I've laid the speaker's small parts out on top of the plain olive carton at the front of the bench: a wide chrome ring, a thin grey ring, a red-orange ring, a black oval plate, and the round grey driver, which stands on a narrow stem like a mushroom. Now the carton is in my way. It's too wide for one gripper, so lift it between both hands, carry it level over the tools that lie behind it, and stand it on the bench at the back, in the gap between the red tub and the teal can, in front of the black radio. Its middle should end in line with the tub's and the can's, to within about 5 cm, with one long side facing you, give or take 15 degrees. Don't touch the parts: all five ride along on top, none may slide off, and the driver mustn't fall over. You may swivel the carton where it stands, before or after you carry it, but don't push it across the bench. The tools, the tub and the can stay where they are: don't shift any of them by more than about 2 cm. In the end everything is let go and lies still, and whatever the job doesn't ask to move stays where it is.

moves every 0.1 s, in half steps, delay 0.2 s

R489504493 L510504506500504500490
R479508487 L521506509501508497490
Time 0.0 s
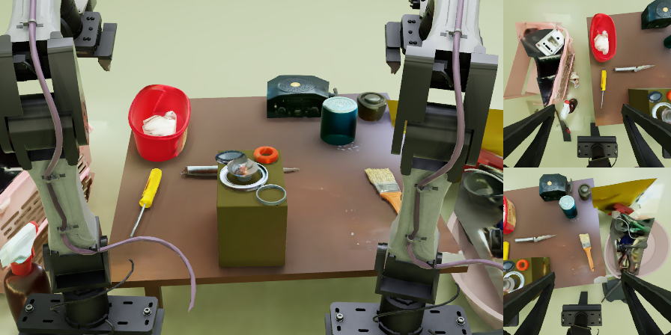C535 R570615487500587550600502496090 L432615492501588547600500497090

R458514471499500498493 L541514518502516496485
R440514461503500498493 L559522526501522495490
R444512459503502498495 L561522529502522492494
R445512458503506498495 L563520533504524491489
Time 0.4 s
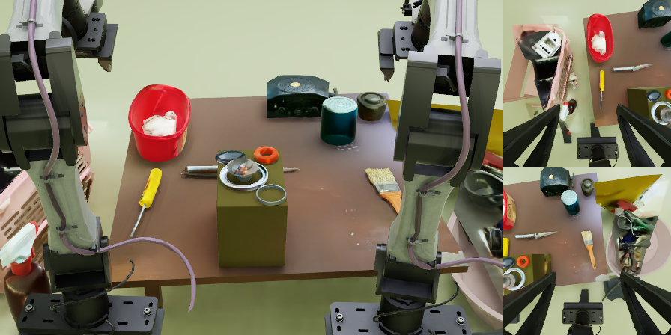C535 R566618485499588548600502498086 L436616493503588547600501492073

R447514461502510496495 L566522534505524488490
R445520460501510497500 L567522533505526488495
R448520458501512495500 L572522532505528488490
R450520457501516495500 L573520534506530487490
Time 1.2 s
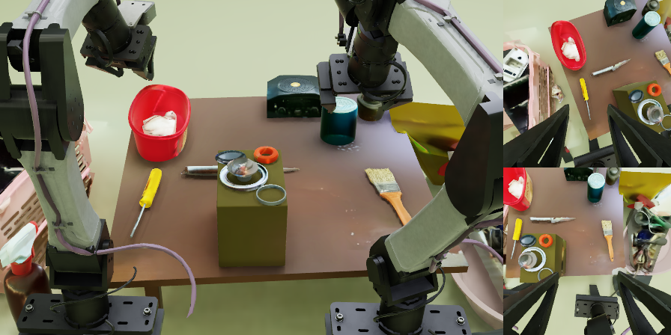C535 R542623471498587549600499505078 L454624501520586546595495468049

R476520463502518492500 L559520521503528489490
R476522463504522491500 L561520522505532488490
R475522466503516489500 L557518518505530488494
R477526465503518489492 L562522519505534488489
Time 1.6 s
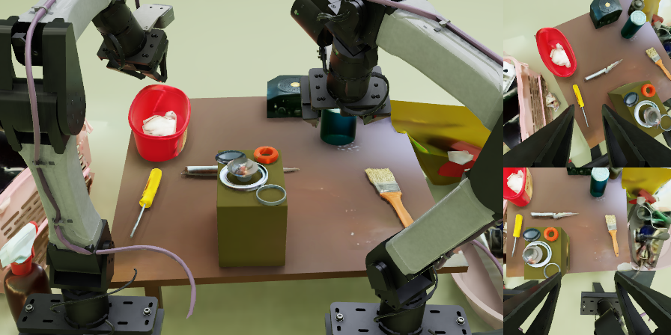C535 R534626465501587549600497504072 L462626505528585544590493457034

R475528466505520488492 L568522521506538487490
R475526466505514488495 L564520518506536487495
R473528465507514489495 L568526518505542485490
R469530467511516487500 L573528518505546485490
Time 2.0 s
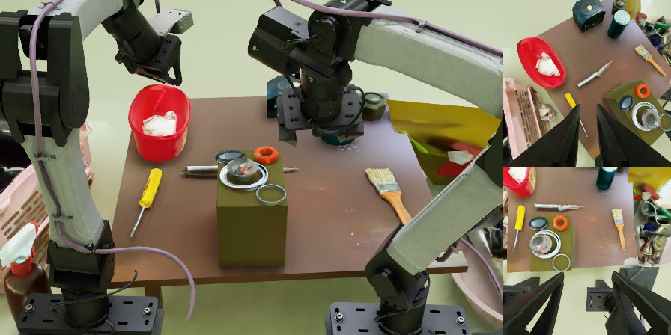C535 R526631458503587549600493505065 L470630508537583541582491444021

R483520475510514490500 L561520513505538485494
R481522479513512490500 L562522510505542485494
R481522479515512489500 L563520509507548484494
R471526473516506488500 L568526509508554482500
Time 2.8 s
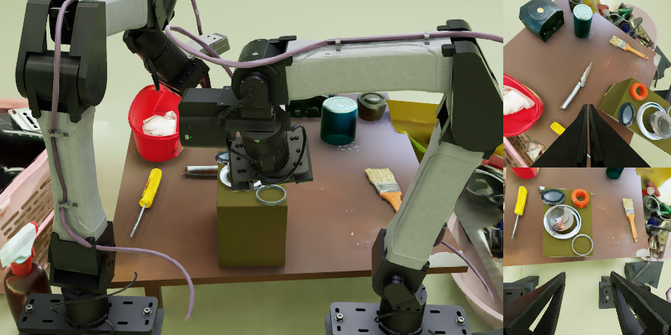C535 R510642447511584553599486503060 L485643512557579522553484417002

R482522492522500494500 L551508491512558477500
R490514499518502494500 L540502489510546481500
R495510503518500494500 L534502483505544481500
R499508505518500494500 L530500480503542482500
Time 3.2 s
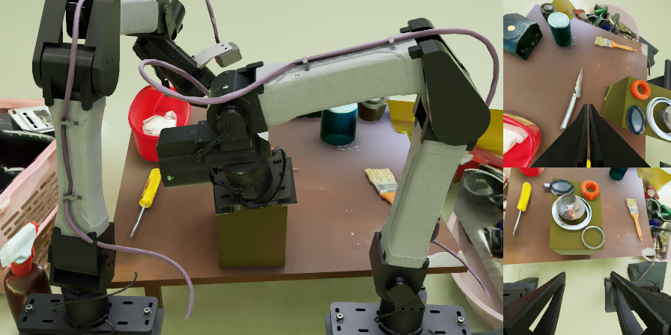C535 R505647443512581557599484503060 L492647513566574510530486406002

R499510503517498493500 L528502481503540482500
R503506505515498494500 L520500479500530484500
R504504507515498494500 L518500476498528485500
R507504508515498494500 L517496478498528485500
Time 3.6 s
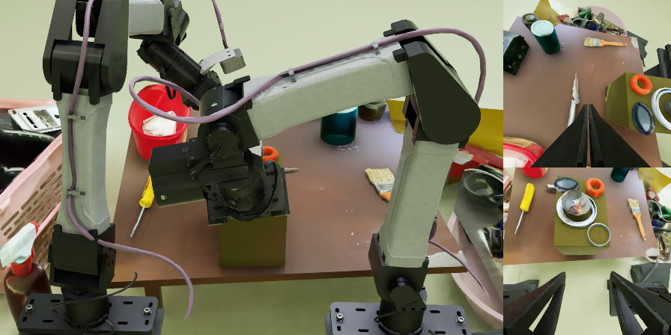C535 R503649442511579560599484502060 L494650513570571501513489401002

R507506508516496491500 L517500481497530483500
R507504508514496492500 L514500480495524484500
R508500509514496492500 L513498479494520485500
R508498509514498492500 L512494477495518487500
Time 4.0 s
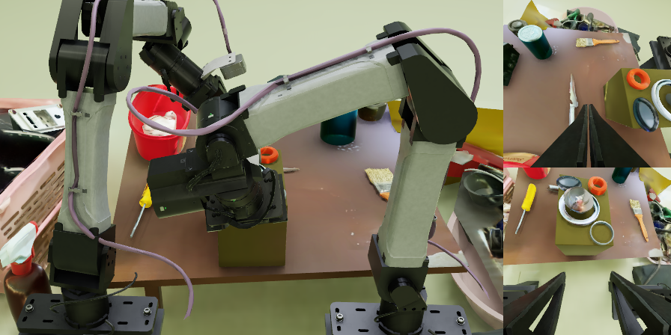C535 R502651442511578562599484503060 L495651512572570494500491400002

R510496510511498491500 L511490482495514487500
R510496510511498491500 L510490485493510488500
R512494509511498491500 L511490487491506489500
R512494509511498491500 L511488487491504489500
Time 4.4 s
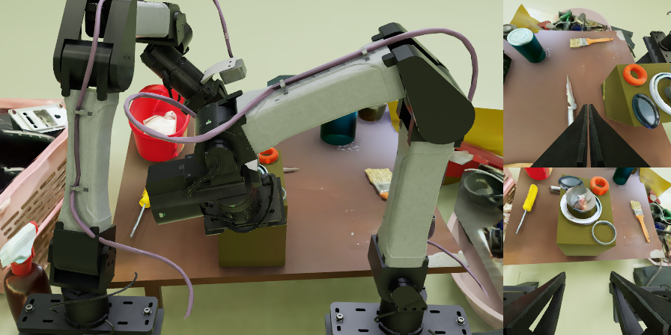C535 R502652442510577563599484503060 L496653510572569489493492401002

R512494509511498491500 L512488489491504489500
R514494508508500491500 L512488489491504489500
R513494506505500493500 L510490490492502491500
R511496503503500494500 L507492492494502494500
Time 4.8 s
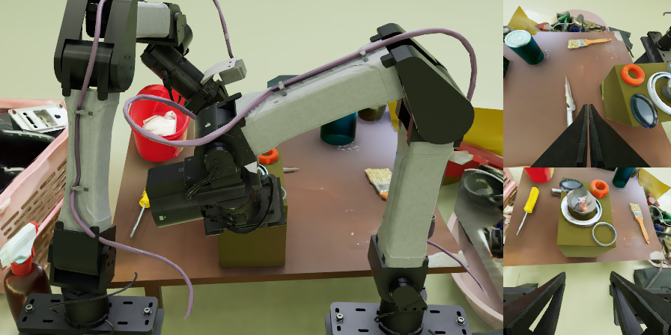C535 R502652442510575565599484503060 L496652510573567488491492401002

R508498502 L502496496
R504498500
hold
hold
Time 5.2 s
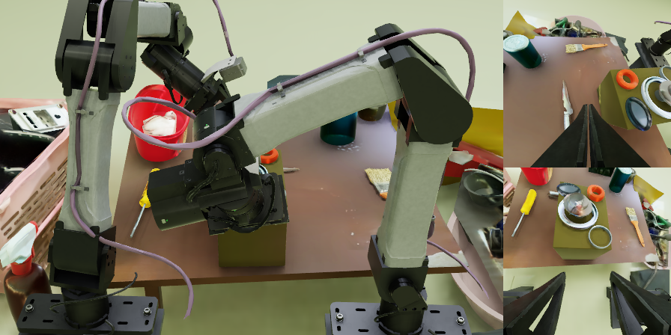C535 R503651443512573567598481503060 L497651509575564485490489401002

hold
hold
R499504498502500499500 L502502499498502501500
R498504497502498496500 L501504497497504502500
R499524498507498489500 L506524490491508501500
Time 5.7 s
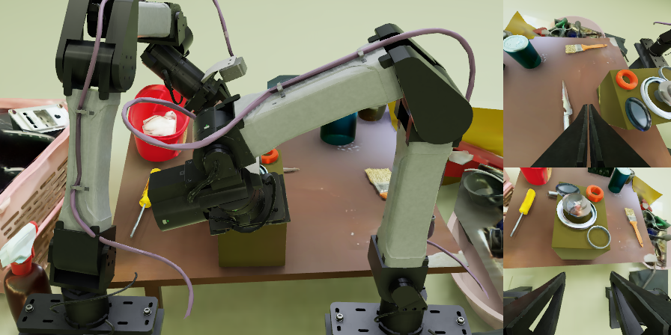C535 R504651443513573567598480503060 L497651509575564485490489401002

R501540502512496484500 L509542483488512500500
R503560512516496479500 L514560473484516500500
R498570520517496481500 L519570466484520500500
R488564535515496486500 L520560451483524498500
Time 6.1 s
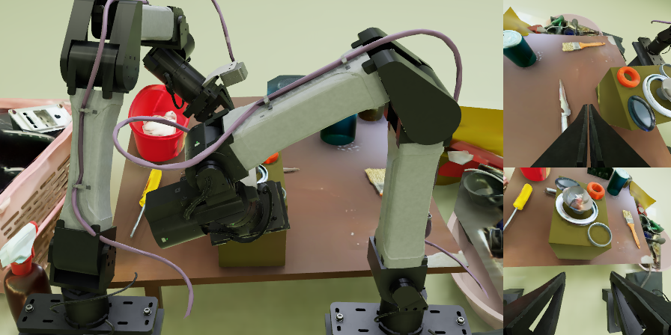C535 R504655442518569570596472504060 L498655508574564480486485402002

R484554548516496491500 L517550442483524498500
R482532552511496498500 L510530438483522498500
R485516553507496500500 L504514440481520499500
R484502540505496504500 L497506444479514500500
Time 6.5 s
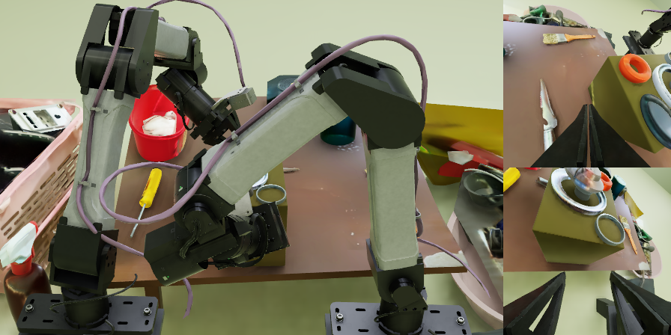C535 R505665447524561575592460503060 L501665503571562466475477406002

R485494530506494503500 L495502447479510503500
R486490524509494504500 L493498448478506506500
R488486523510496506500 L494498446476504507500
R491484524512498505500 L493498444473504509500
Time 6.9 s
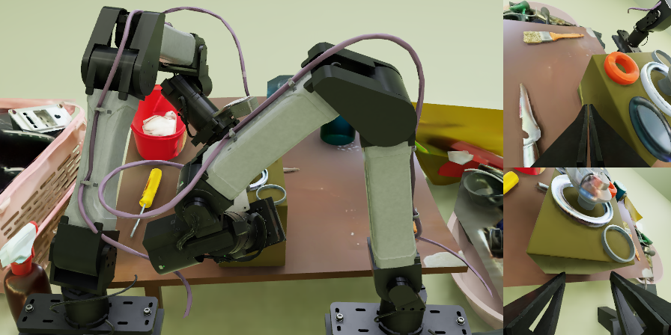C535 R504666452523559577591460503060 L501665497569559458469472409002

R493482525512498505500 L493494444473504509500
R492480526515498505500 L491492441471506510500
R492478530515498505500 L491490433468506512500
R494470529516496504500 L491484436468502512500
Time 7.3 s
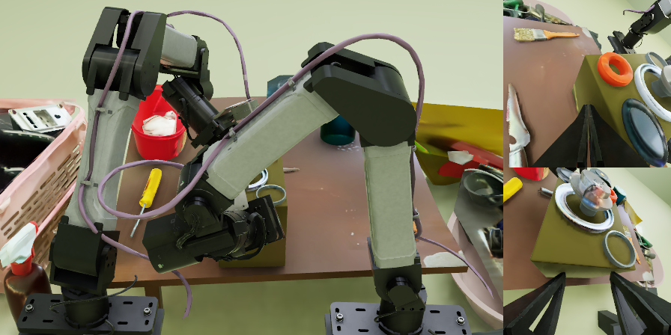C535 R504665453522557579591459503060 L501666494568558455468468411001

R494462529515494503500 L491476436465500511505
R495442531518490503500 L490456439465494511505
R497424534518484503500 L491436441466488508505
R498410540519478505500 L489418449467480507505
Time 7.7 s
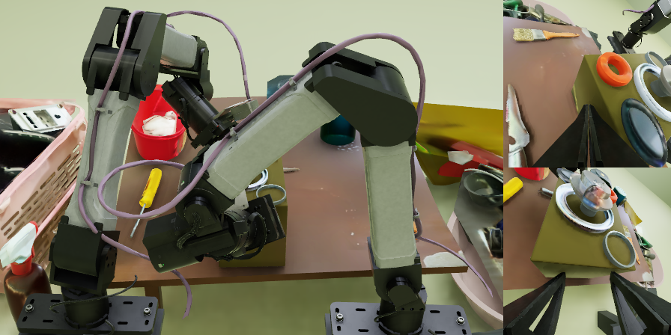C535 R504665453522557579591459504060 L501666494568558455468468411001

R502404547522474506500 L488400459470476504505
R503416554522476506500 L489406465473474502505
R498430557520478507500 L491420468472474500505
R494442557519480510500 L494436469472476500505
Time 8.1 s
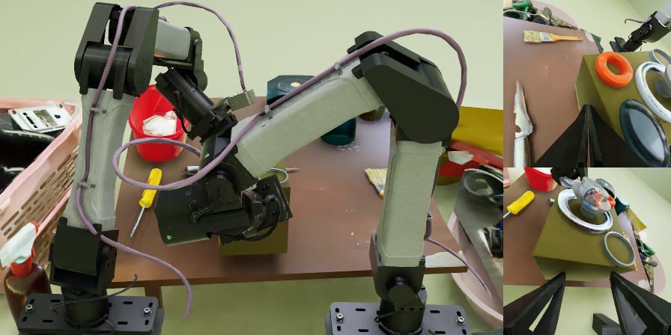C535 R505656455513559580591462513060 L500660495571558460476466409001

R489446557519482510500 L496444470471478498505
R488448558519482512500 L499448470473478497505
R483448558518484515500 L500450472475480496505
R481448555517484518500 L501452469475482496505
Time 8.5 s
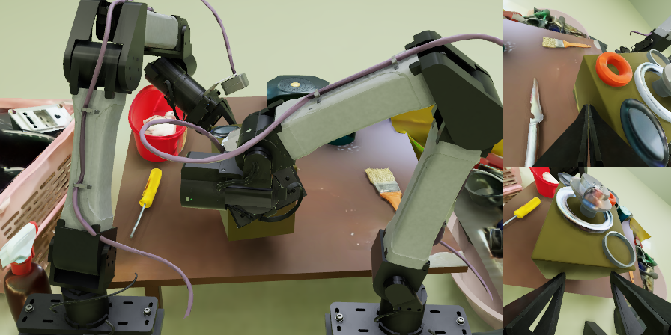C535 R508652459505559581589461524060 L498655499575558468487466407001

R477450553517486520500 L501454467475484496505
R473452546515490521500 L504458463475486496505
R471454542514492524500 L505458460476490495505
R470454540515494526500 L506458459478492494505
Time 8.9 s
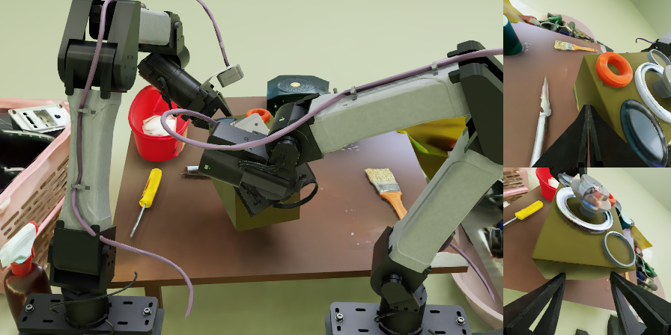C535 R510650464498559581586459531060 L497653503578557475495466406001

R470454540514496529500 L507458457477492492505
R470452536514498529500 L511458455477494492505
R469452534514500531500 L510458453477496492505
R472452535514502531500 L511458452477496492505
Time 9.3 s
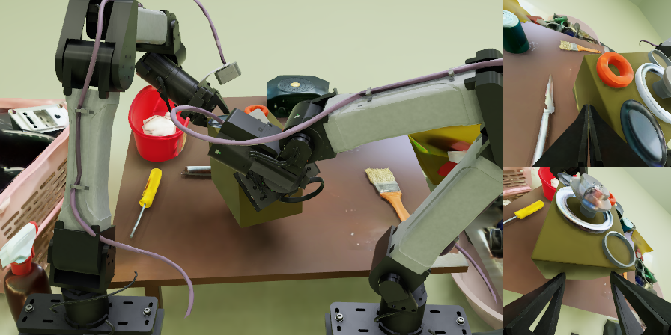C535 R511650467496559581584458535060 L496652505579558478499465406001

R471454530515504533500 L510460450479498491505
R469454530516504532500 L512460449479498491505
R468454528516504532500 L511460447479500491505
R468452528516504532500 L511460447479500491505
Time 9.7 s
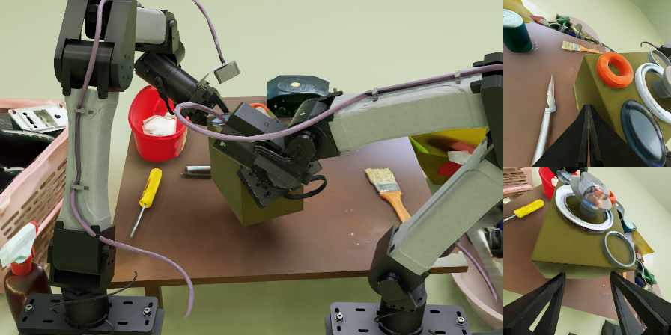C535 R512650468495560580583458537060 L496652505579558479501465406001

R466450529517506534500 L512458449479500491505
R465450527516506535500 L511458447479500491505
R465452527516506535500 L511458447479500491505
R465450527516506535500 L511458447479500491505
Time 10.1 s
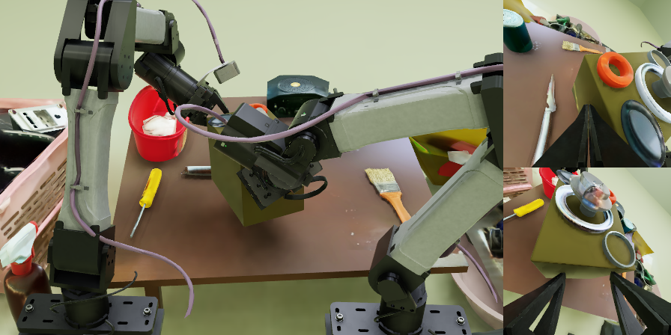C535 R512650468495560580582457537060 L495652505579558479501465406001

R463448531517502537500 L512456449479498491505
R457444534516500539500 L511452452481496490505
R454440541517494541500 L511450455481492490505
R450434545518488543500 L510450457482490489505
R450426552522480545500 L512450461481486488505
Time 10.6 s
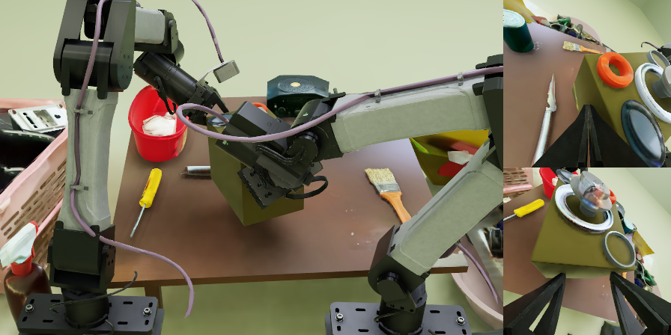C535 R512650468494560580582458538060 L495652506579558481502465406001

R445416560524472546500 L511452463480484486505
R443404565530466547500 L512452465479482484505
R439392570534462547500 L513452467479480484505
R440388572540460544500 L518454467480482482505
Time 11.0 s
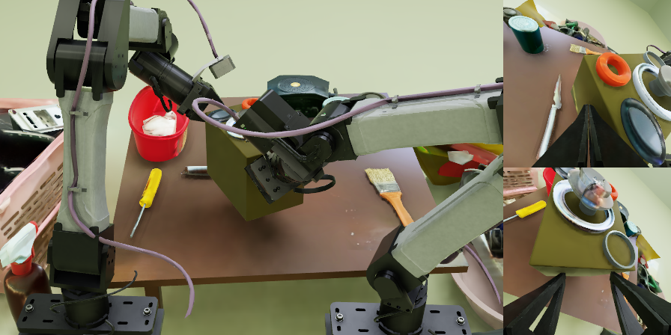C535 R514650472487561578581460544060 L493650508581558488510467406001

R440382572541458543500 L520456467480484482505
R435380559541464543500 L524460461480490482505
R427378545542470545500 L527462454478498483505
R424376537542476545500 L528462449479502484505
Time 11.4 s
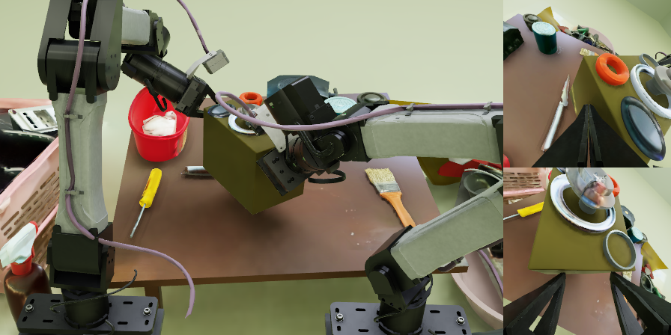C535 R516651478479562576576462553060 L492649511582557498520468408001

R425376534542480548500 L529462446481504483505
R432376546542472545500 L529464451481502483505
R434376545541474546500 L528464449483502482505
R429378541541472546500 L529462446483504482505
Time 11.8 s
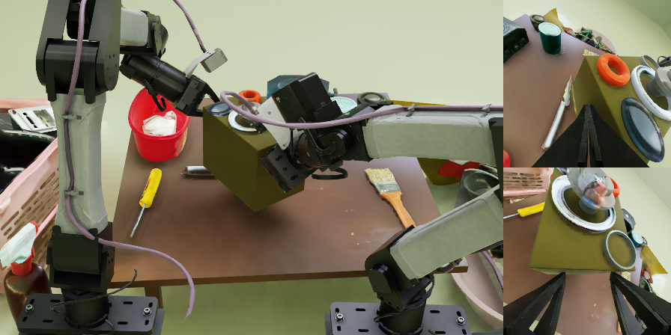C535 R517650480477561576574460555060 L491649512582557501524467409001

R428378535541476546500 L530460443484506484505
R429378532541480546500 L530460443484508484505
R433376544544472544500 L530462448484502484505
R433376544542472545500 L530462448484502484505
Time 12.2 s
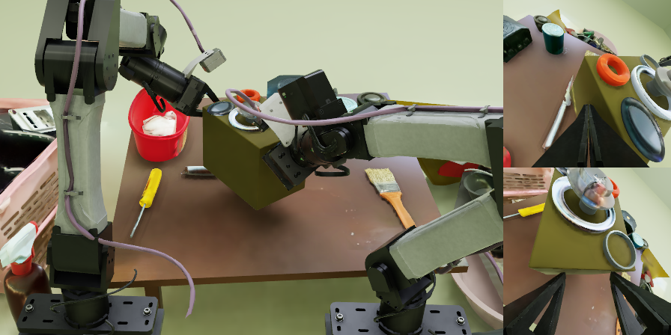C535 R517650481474561575572461557060 L491649513583556503526467409001

R429376541542472545500 L530462448484504484505
R426374536542474545500 L532462447484508484505
R428374535542478545500 L531464445484508484505
R427374533542478545500 L532464444484508484505
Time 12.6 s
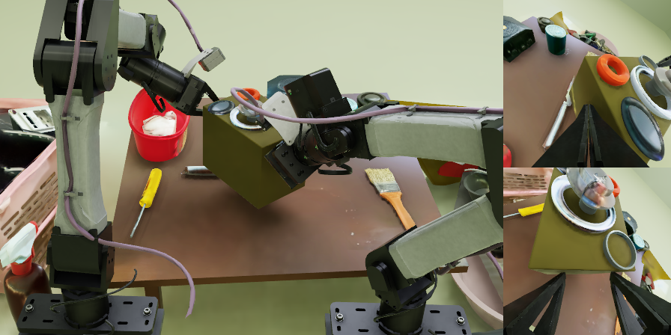C535 R518651483473561574571461558060 L491649513583556505528466410001

R427374533542478545500 L532464444484508484505
R427374533542478545500 L532466444484510484505
R427376533541478543500 L531466442484510484505
R429376532541478543500 L531466442484510484505
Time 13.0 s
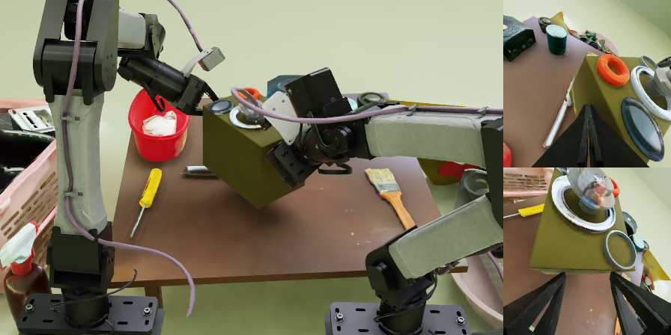C535 R518651483472561574571461558060 L491649514583556505528466410001

R429376532541478543500 L531466442484510484505
R429376532541478543500 L531466442484510484505
R429376532541478543500 L531466442484510484505
R429376532541478543500 L531466442484510484505
R500500500500500500500 L500500500500500500505
L500500500500500500505
R497496502
R488484507507498508500 L502498499
R484478509508496509500 L503498501
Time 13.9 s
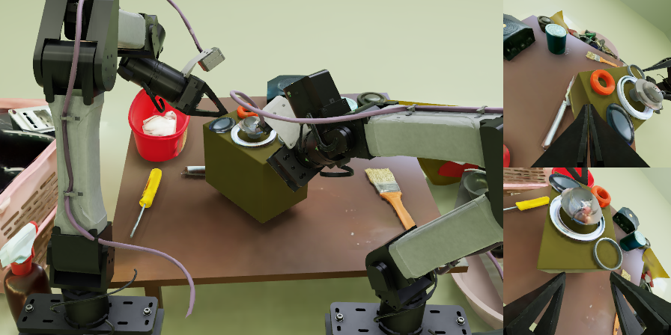C535 R519653482475564573570460559060 L490649513583556504528465411001

R483476510509496511500 L503498501
R483476510509496511500 L501498502
R483476510509496511500
R484478509509496511500 L499498503
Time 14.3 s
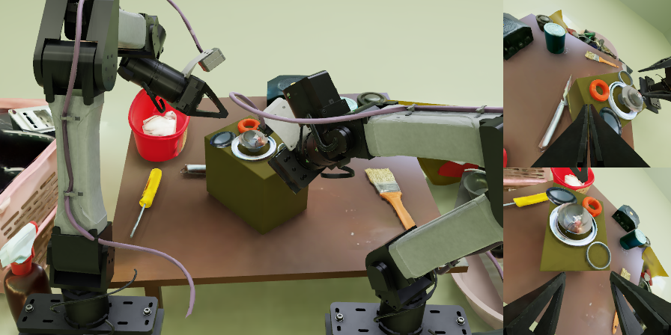C535 R519653482476564573570460559060 L491649513583556504528464411001

R487482505507496508500
R490488503504498507500
R497494502
hold
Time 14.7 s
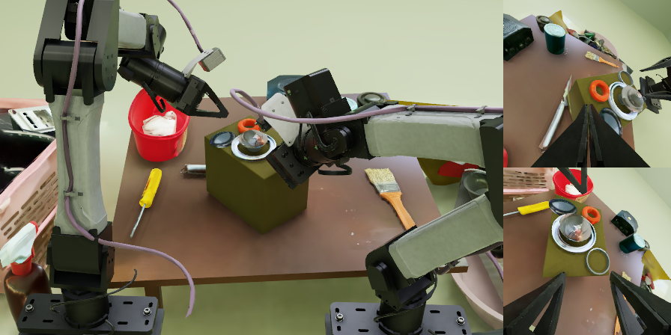C535 R518651483473561574571461559060 L491649513583556504528465411001

hold
hold
hold
hold
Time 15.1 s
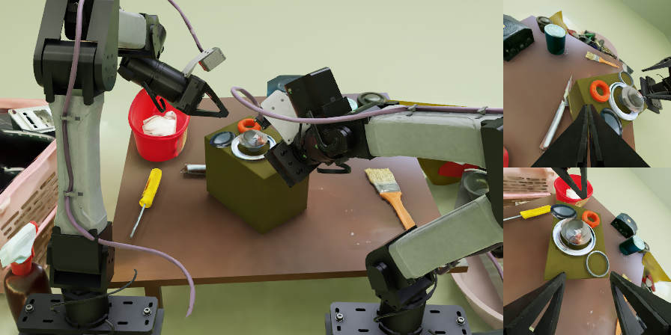C535 R517650483471560575571461559060 L491649513583556504528465410001

R506504494 L498500504
R508504491 L493500508499500503500
R515516482 L484508516496502505500
R522530474 L477520525495504507500
R520550475 L475542524493504511500
R517558481 L471558517490504515500
R503554494504496502500 L480562505489504518500
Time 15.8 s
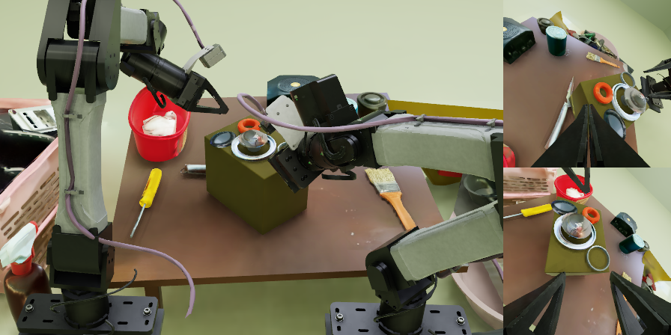C535 R519652480471559575571461558060 L490649516583556503526466410001

R493544504515492510500 L484562500492504518500
R481526516523488516500 L491552492492504518500
R474508527528484521500 L501546486493504520500
R467482535531484521500 L505538481492504518500
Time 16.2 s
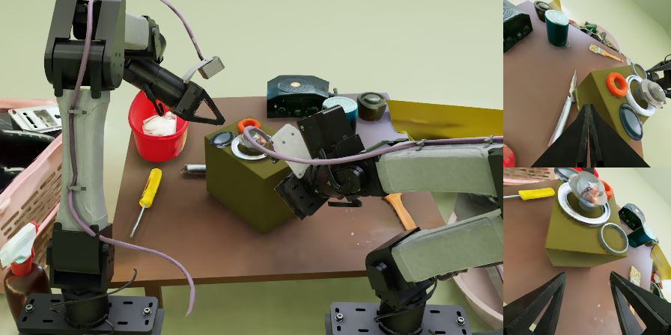C535 R521664477469560574570461560060 L489656517581559499526463411001

R466470536529486518500 L508534477491504517500
R464456530526488517500 L506530471487502514500
R469450527522490515500 L504526467485500511500
R475450521520494514500 L505520465482500508500
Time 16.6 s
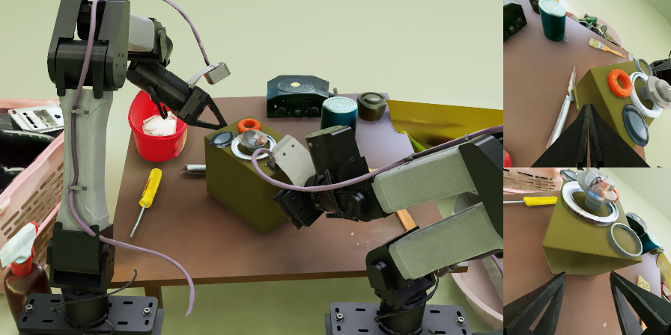C535 R518666480461550577569461561060 L491658516578563497525464410001

R479448519520494514500 L507514461480502505500
R477440520521494516500 L511508455479504503500
R472430523523494519500 L516508444473506502500
R470422524525494520500 L520506440472506500500
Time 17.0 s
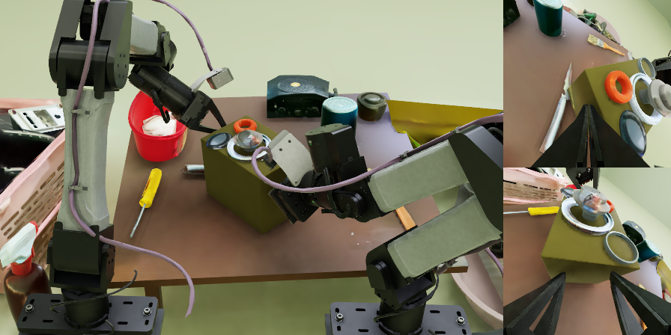C535 R516664482458546578569461561060 L491660514577563495525462411001

R467414526527492523500 L524506433468508498500
R468414525526492522500 L523500431467508499500
R469412523526492522500 L523496431467506499500
R469402523525492520500 L523482431466506497500
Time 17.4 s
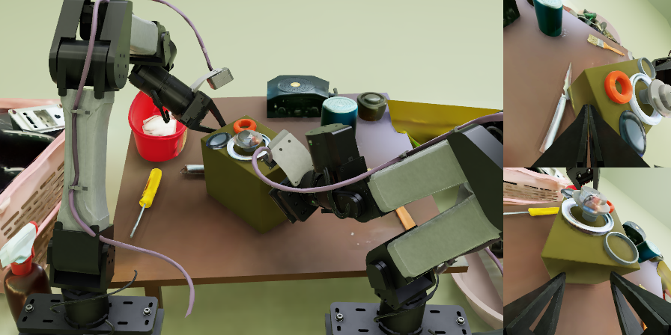C535 R516664482457546578569461561060 L491660514577563495525462411001

R469390523525492520500 L523468431466508497500
R467374526524492521500 L524448438465506495500
R465360532521490520500 L525430444465506495500
R464354542518486519500 L524428454464504493500
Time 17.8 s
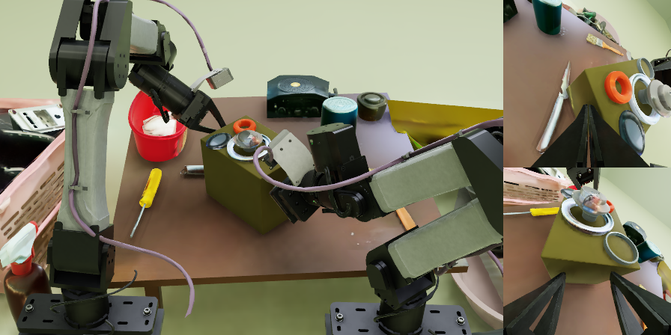C535 R516663481457546577568461562060 L491659514577564493526460412001

R463354547515480517500 L523432459458502492500
R462370543516478516500 L522456455456500491500
R461390537518476515500 L523478447454500492500
R463404528521478513500 L523492440456500491500
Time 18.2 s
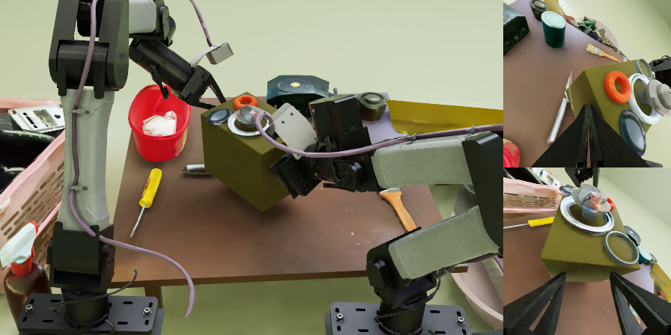C535 R516653486456547577569463562060 L491648518577563496527462412001

R464404530524480514500 L525492444457500490500
R464396533528482516500 L527488447462502490500
R466394536531484517500 L528486449466502490500
R467394538531486517500 L528486449466502490500
